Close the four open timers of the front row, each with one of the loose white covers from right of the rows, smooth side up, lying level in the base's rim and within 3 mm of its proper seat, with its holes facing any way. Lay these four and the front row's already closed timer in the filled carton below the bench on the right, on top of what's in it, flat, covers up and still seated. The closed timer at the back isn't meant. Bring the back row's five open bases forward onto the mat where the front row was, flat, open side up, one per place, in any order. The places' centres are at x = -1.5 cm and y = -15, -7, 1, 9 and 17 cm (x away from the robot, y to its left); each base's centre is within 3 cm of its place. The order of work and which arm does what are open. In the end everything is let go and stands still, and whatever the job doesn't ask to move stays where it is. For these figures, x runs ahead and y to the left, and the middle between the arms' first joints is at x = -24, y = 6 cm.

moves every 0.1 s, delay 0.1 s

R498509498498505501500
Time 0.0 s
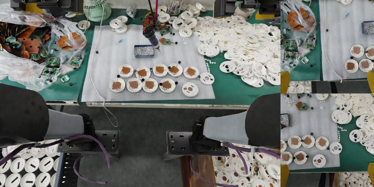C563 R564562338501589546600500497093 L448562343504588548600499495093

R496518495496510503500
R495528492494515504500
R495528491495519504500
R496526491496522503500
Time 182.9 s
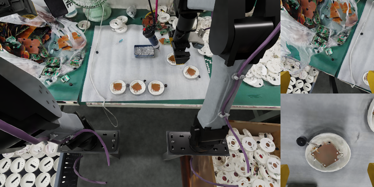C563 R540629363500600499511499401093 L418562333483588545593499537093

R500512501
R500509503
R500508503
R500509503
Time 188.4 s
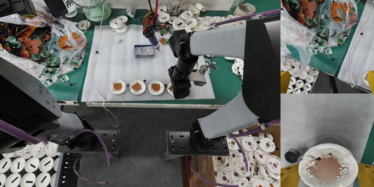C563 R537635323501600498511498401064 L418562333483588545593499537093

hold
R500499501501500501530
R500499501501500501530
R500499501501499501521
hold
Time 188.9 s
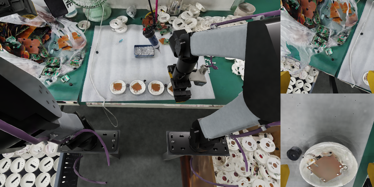C563 R537635324501600499511499401093 L418562333483588545593499537093

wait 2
R499491500
R499480500
R501466502
R504454504
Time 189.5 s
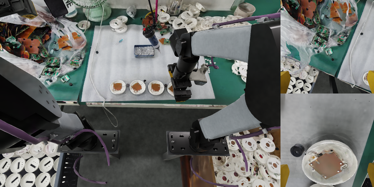C563 R537632324500600501511501401093 L418562333483588545593499537093

R513461513
R524475518495500499500
R529488519494500499500
R530496522493498499500
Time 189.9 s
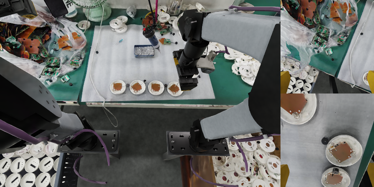C563 R542621332500600504508504400093 L418562333483588545593499537093

R528499524494496499500
R526499525495496500500
R520499520496496500500
R516504514496497500500
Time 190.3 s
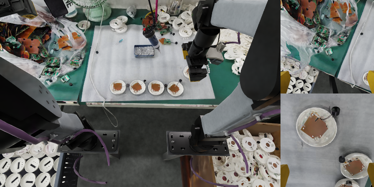C563 R551621341500600503509503400093 L418562333483588545593499537093

R513509510495497500500
R512512508495498500500
R511511509497498500500
R509508511
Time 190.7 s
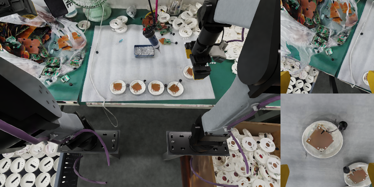C563 R554624342500600498510498401093 L418562333483588545593499537093

R507505513
R505507511
R504508510
R504510509
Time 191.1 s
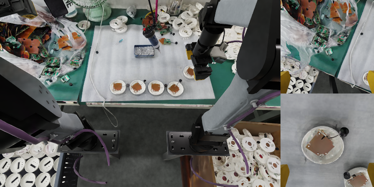C563 R555625343500600499511499401093 L418562333483588545593499537093

R504512506
R503511504
R503510502
R502510500
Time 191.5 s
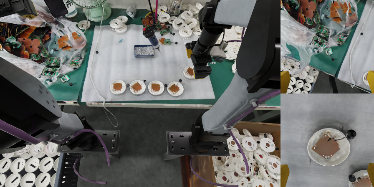C563 R556626345500600502511501401093 L418562333483588545593499537093

R502510499497500500500
R502509499497500501500
R502509499497500501500
R502508499
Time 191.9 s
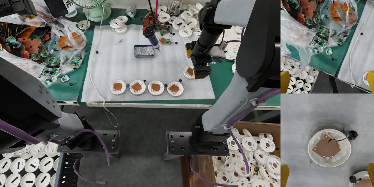C563 R556627344500600500511500401093 L418562333483588545593499537093

R501504500
hold
hold
hold
